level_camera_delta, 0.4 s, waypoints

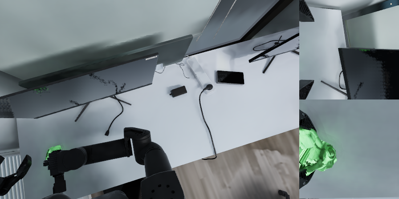R -492 838 -150, -49 86 -10, -85 -50 -17, 66. L -565 674 -89, -2 56 83, 100 -1 3, 108. Camera 871, 1 98 21, 100 -1 0

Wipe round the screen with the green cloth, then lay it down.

R505493503500500498459
